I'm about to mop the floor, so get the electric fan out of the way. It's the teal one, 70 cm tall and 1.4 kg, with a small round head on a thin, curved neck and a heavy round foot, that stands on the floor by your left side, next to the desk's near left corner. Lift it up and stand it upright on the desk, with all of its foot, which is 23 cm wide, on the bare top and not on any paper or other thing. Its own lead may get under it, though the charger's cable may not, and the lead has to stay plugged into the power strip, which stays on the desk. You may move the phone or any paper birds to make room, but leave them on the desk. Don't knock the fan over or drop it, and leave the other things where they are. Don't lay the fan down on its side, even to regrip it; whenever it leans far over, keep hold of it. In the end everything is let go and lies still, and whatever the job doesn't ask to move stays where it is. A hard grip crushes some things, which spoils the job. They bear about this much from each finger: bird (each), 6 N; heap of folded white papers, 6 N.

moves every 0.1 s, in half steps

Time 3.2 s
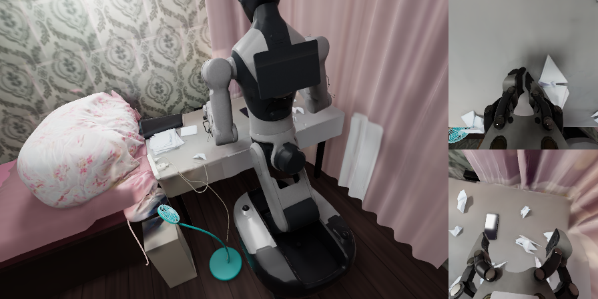C539 R550677650461558571587499549121e604670540 L452735571491597524594500535000e477665480

L513496505
L513496505
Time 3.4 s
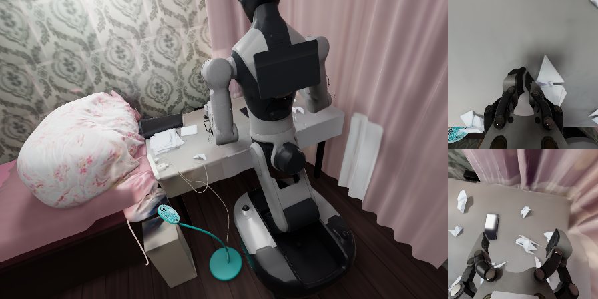C539 R550677650461558571587499549121e604670540 L453734571491597524594500535000e477665480

L513498505
L513498505
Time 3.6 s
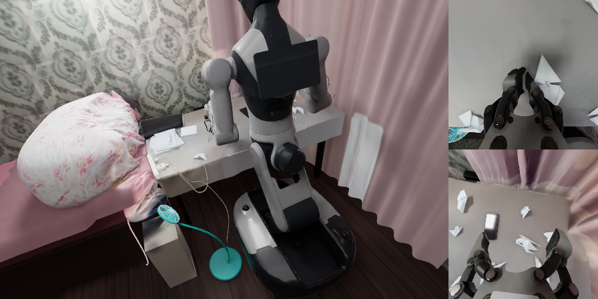C539 R550677650461558571587499549121e604670540 L454734572491597524594500535000e478665480

L513500505
L515500506
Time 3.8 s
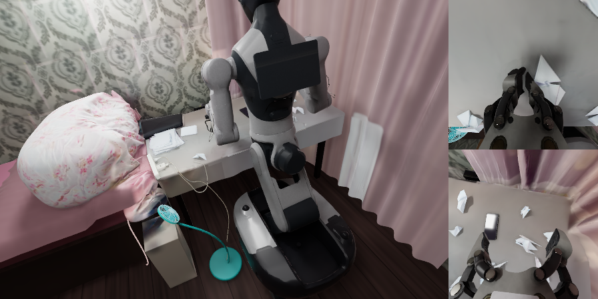C539 R550677650461558571587499549121e604670540 L455734572491597524594500535000e479665481

L515500506
L515500506
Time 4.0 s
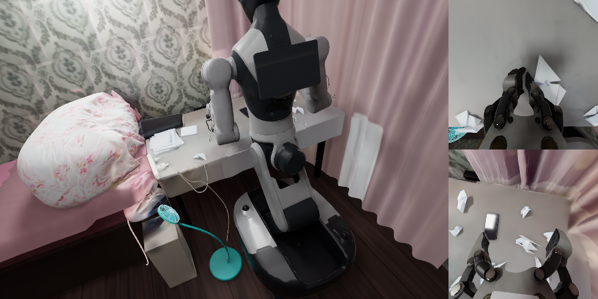C539 R550677650461558571587499549121e604670540 L457734573491597524594500535000e479665481

L513500505
L514500503
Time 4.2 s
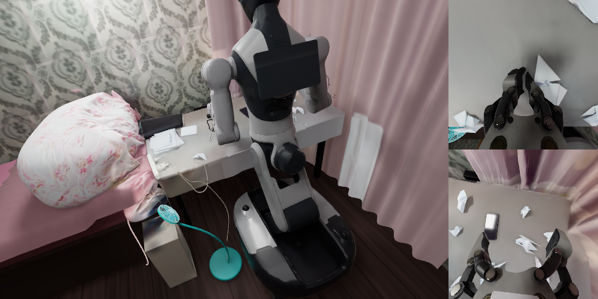C539 R550677650461558571587499549121e604670540 L458734574491597524594500535000e480665481

L514500503
L514500503
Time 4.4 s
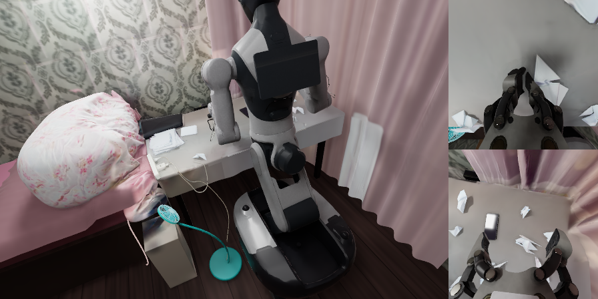C539 R550677650461558571587499549121e604670540 L459734574491597524594500535000e480665482

L514500503
L513500505
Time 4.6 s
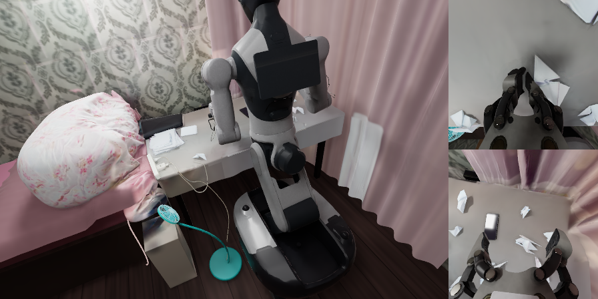C539 R550677650461558571587499549121e604670540 L460734575491597524594500535000e481666482

L513500505
L513500505
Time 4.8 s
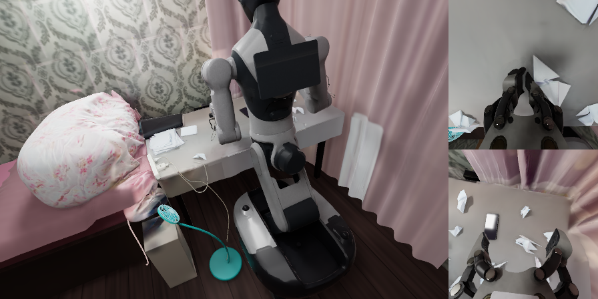C539 R550677650461558571587499549121e604670540 L462734575491597524594500535000e481666482

L516500504
L516500504
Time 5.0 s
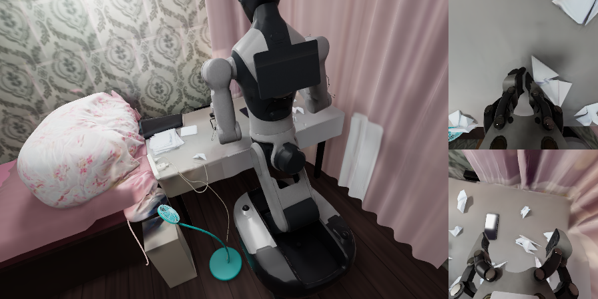C539 R550677650461558571587499549121e604670540 L463734576491597524594500535000e482666483

L516500504
L513502505
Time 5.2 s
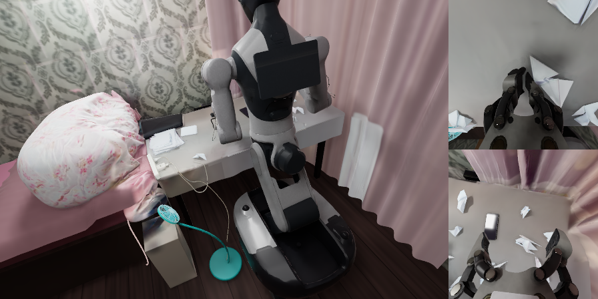C539 R550677650461558571587499549121e604670540 L464734576491597524594500535000e483666483

L513502505
L513500505
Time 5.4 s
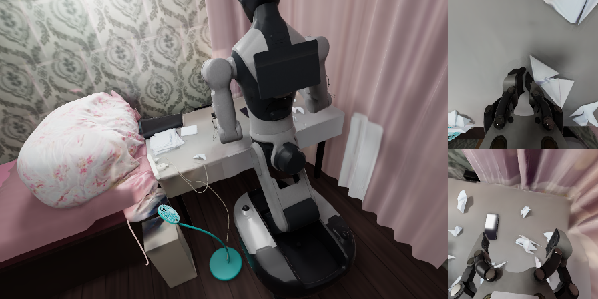C539 R550677650461558571587499549121e604670540 L466734576491597524594500535000e483666484

L513498505
L515500506
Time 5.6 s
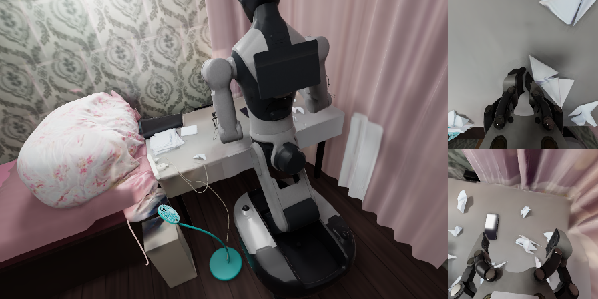C539 R550677650461558571587499549121e604670540 L467734577491597524594500535000e484666484

L516500504
L512500503
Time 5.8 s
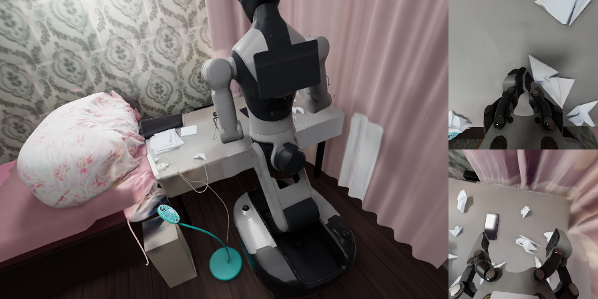C539 R550677650461558571587499549121e604670540 L468734578491597524594500535000e484666484

L509500504
L511500504
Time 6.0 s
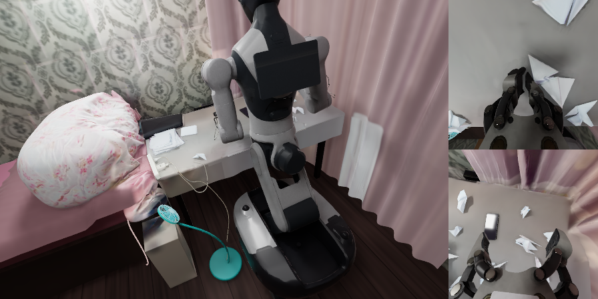C539 R550677650461558571587499549121e604670540 L469734578491597524594500535000e484666484

L515500506
L516500504
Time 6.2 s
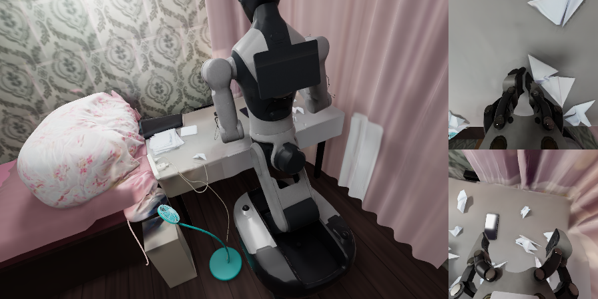C539 R550677650461558571587499549121e604670540 L470734578491597524594500535000e485666485

L514500503
L513500505
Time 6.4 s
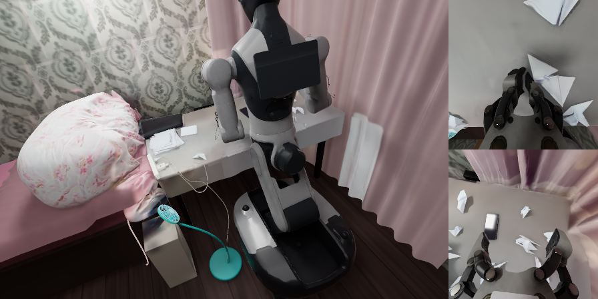C539 R550677650461558571587499549121e604670540 L472734579491597524594500535000e486666485

L513500505
L513500505
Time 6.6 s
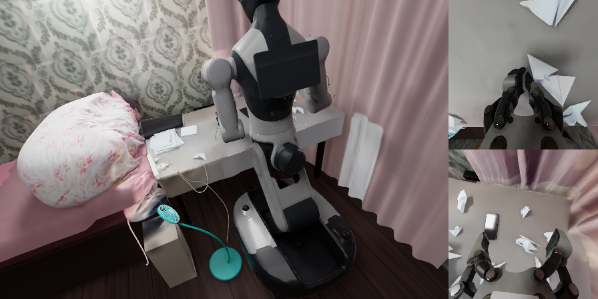C539 R550677650461558571587499549121e604670540 L473734579491597524594500535000e486666486

L514500503
L516500504
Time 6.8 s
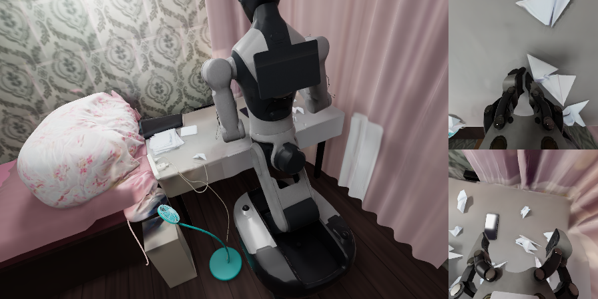C539 R550677650461558571587499549121e604670540 L474734580491597524594500535000e487666486

L515500506
L515500506
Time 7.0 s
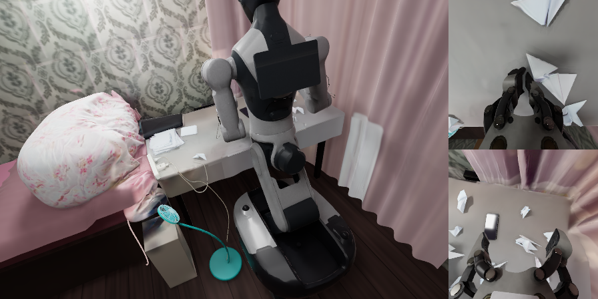C539 R550677650461558571587499549121e604670540 L476734580491597524594500535000e487666487

L509500504
L509500504
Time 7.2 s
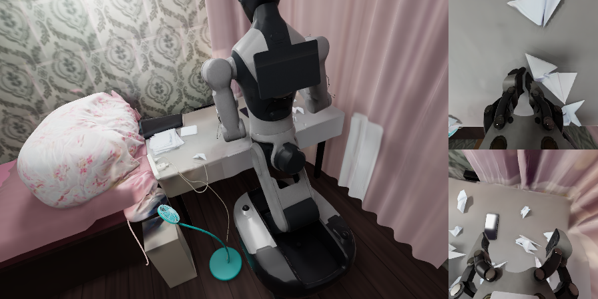C539 R550677650461558571587499549121e604670540 L476734581491597524594500535000e488666487

L511500504
L515500506
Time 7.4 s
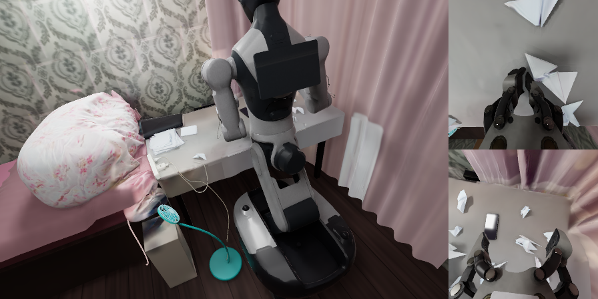C539 R550677650461558571587499549121e604670540 L478734581491597524594500535000e488666487

L515500506
L513500505
